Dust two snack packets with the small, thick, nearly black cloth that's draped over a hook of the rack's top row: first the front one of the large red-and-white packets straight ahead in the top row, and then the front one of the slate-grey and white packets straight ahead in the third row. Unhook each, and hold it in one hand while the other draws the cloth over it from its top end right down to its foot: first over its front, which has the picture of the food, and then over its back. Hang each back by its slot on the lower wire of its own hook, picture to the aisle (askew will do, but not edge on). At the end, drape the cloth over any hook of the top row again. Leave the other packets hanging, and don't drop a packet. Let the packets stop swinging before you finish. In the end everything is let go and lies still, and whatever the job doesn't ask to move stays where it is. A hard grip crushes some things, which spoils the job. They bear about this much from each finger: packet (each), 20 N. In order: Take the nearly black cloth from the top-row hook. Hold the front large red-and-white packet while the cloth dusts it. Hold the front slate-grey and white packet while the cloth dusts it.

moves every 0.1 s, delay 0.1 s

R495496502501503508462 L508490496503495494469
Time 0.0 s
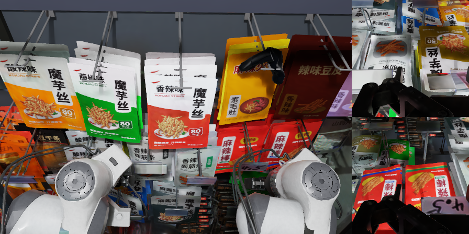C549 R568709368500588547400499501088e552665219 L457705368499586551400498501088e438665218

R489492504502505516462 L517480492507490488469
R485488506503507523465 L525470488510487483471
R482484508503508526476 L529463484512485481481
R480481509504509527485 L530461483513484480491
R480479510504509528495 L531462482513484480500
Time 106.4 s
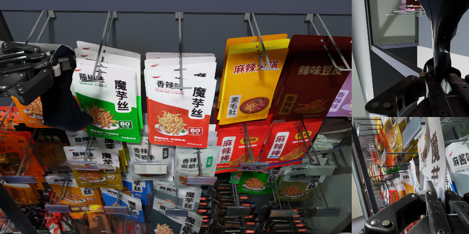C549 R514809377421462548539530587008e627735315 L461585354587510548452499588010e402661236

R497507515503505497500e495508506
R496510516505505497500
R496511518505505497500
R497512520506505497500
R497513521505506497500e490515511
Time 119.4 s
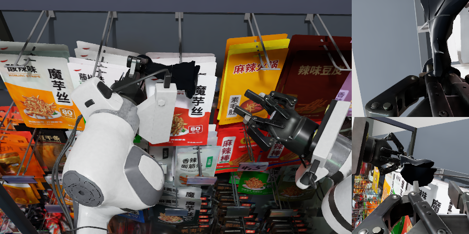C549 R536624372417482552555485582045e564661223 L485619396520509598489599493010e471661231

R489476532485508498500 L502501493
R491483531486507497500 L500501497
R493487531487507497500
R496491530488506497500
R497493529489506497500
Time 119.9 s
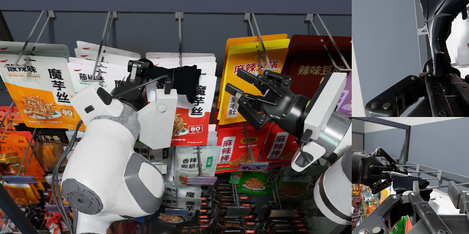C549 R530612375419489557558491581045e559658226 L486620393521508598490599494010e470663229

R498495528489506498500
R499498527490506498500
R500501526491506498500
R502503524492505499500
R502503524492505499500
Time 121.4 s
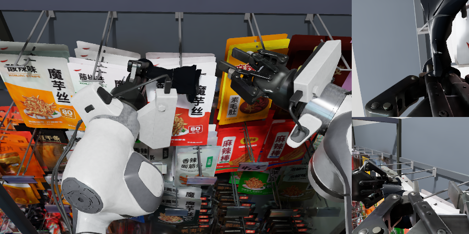C549 R527605382422498563563498578045e556653232 L485620394520509598489599493010e470662229

R501503506
R501500501
R500499498
R500499497
R500499497
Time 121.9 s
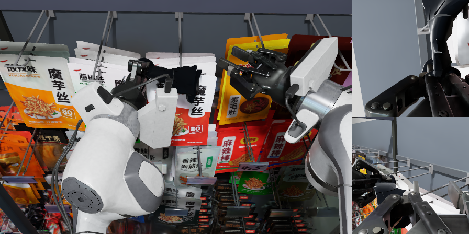C549 R527606385423500564564500577045e555651234 L486619394520508598489599494010e470662229

R500500497
R500500497
R500501497
R500501497
R500501498
R500501498
R500502499
R500502499
R500502499
R500502499 L501506500498499494490
R499502499 L502510500497499487490
R499502499 L503515500496498482490
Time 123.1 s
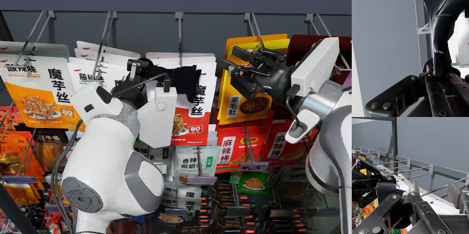C549 R528606384423500564564500577045e555652234 L485619394520509598492599493010e470662230

L504520499496498479490
L504523498495498477490
L502523497496497477490
L501522495496497477491
L501521494497496477490
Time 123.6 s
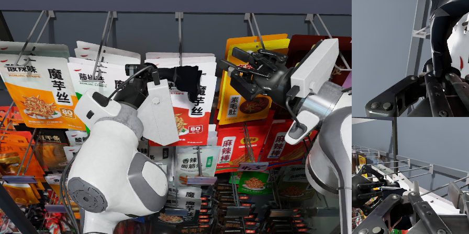C549 R527606384423500564564500577045e555652234 L488624395522510597519597486010e472663230

L501520494497496477490
L502520493497496477490
L502519493497496479490
L501517493497496481490
L500515494498496484491
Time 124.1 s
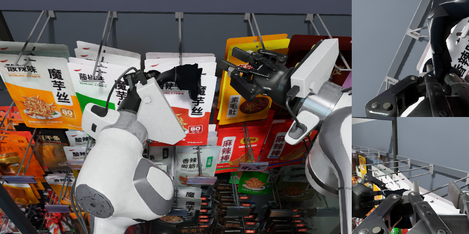C549 R527606384423500564564500577045e555652234 L490630395522510597546587481010e474664229

L500514494498496486490
L501513494499497487490
L502513494499497487490
L502512494499497489490
L500510494500497492490
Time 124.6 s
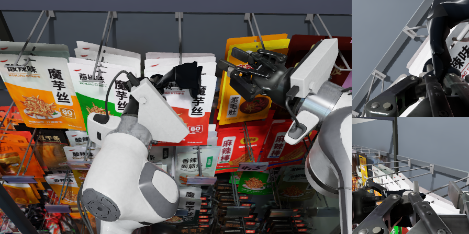C549 R527606384423500564564500577045e555652234 L492633395522510597561576478010e475666229

L497507494501497496490
L496506494501498498490
L496506494
L496506494
L497505495
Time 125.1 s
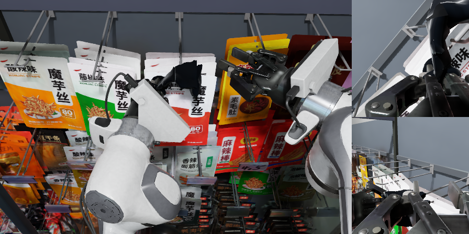C549 R527606384423500564564500577045e555652234 L492634395521510597565573478010e476667228

L498503496
L499502497
L499500499
hold
hold
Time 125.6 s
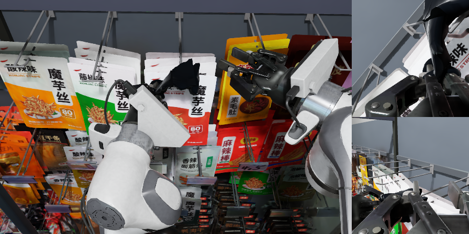C549 R527606384423500564564500577045e555652234 L492635393520509598565573480010e477669227

hold
hold
hold
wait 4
L501499501500500500517
L501499501500500500516
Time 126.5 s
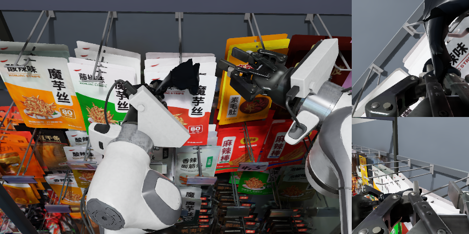C549 R527606384423500564564500577045e555652234 L491635393520509598565573480010e478669227

L501499501500500500516
L501499501500500500507
hold
hold
hold
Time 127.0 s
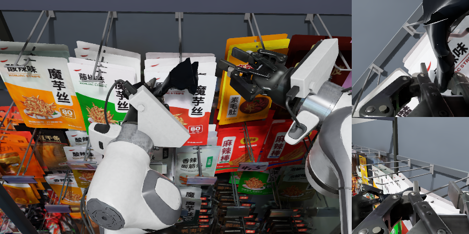C549 R527606384423500564564500577045e555652234 L491635393520509598565573480027e477669227

hold
hold
hold
hold
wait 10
L500500500500500500474
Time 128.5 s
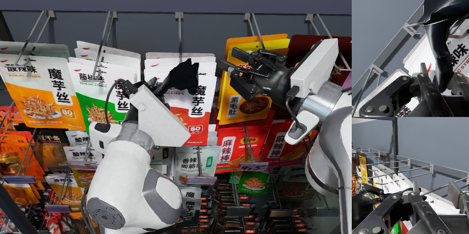C549 R527606384423500564564500577045e555652234 L492635394520509598565573480027e478669227

L500500500500500500474
L500500500500500500477
L500500500500500500487
L500500500500500500490
L500500500500500500490
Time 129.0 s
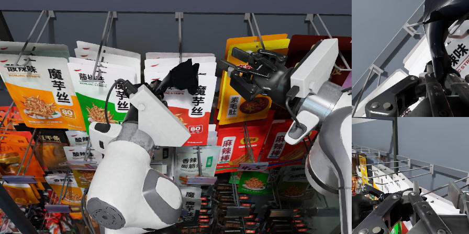C549 R527606384423500564564500577045e555652234 L492635394520509598565573480010e478669227

L500500500500500500490
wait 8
L502497499
L504493499
L507494498
L509495498
L508498498
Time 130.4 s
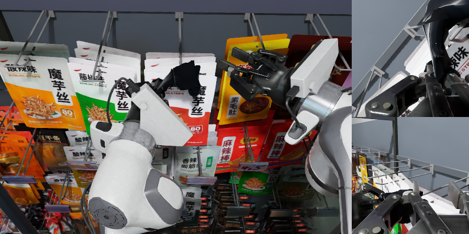C549 R527606384423500564564500577045e555652234 L493634393520508598564574481010e478669227

L506503498
L504506497
L502506497
L501504497
L499503497
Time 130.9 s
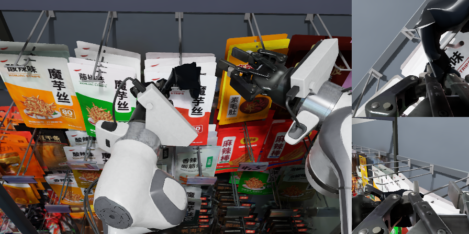C549 R527606384423500564564500577045e555652234 L495634393520509598564574480010e478669228

L498503497
L498503497
L498503497
L498503497
L498503497
L498502497
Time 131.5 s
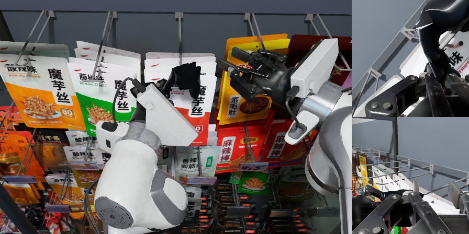C549 R527606384423500564564500577045e555652234 L495634393520509598565574480010e478669228

L499501497
L500501498
hold
hold
hold
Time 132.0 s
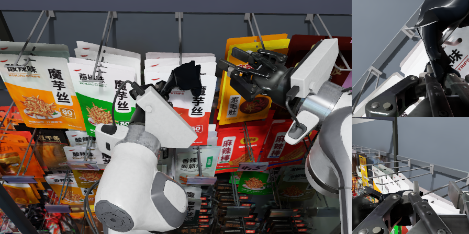C549 R527606384423500564564500577045e555652234 L495635393519508598565573481010e479671227

hold
hold
hold
L501500500499501500516
L501500500499501500516
L500499500500501500516
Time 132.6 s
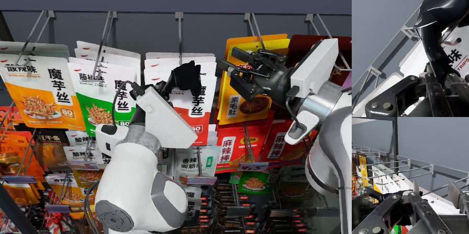C549 R527606384423500564564500577045e555652234 L495635393520509598565573480015e479671227

L499498500500500500507
L499498500
L499498500
hold
hold
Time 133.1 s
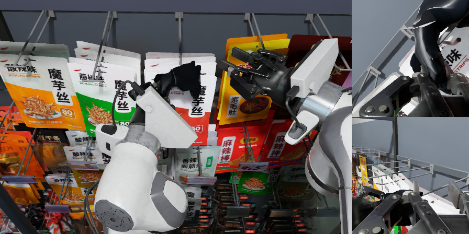C549 R527606384423500564564500577045e555652234 L495635393520509598565573480027e479671227

hold
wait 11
L500500500500500500526
L500500500500500500526
L500500500500500500523
L500500500500500500514
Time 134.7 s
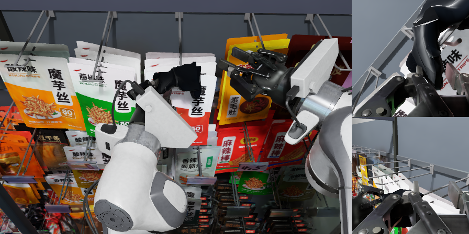C549 R527606384423500564564500577045e555652234 L495635393520509598565573480043e479671227

L500500500500500500505
hold
hold
hold
hold
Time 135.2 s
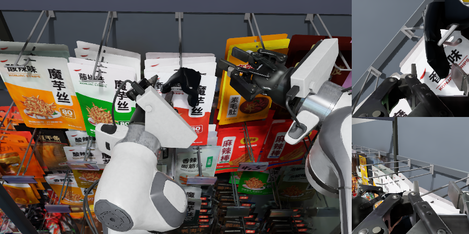C549 R527606384423500564564500577045e555652234 L495635393520509598565573480052e479671227

hold
hold
hold
hold
hold
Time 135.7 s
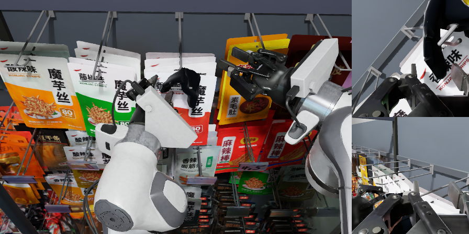C549 R527606384423500564564500577045e555652234 L495635393520509598565573480052e479671227

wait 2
R505500496 L499499491
R510500492 L497499482
R514500488 L495498470
R516501484 L493500461
R515502482 L491503453
R514504483 L490506452
